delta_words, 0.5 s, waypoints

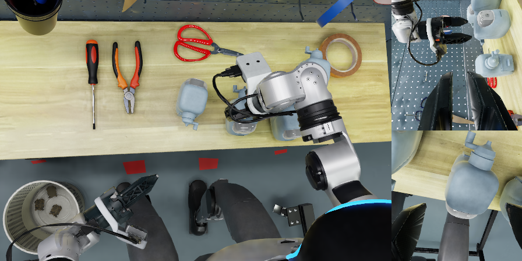R 246 762 119, 1 100 -2, 96 -1 29, 79. L 55 733 -17, 81 0 59, 0 100 0, 14. Camera 876, 18 98 10, 98 -18 0

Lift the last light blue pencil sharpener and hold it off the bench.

R left 17 up 20 ccw 37 tipright 5 open 1 L right 0 tipaway 0 open 1
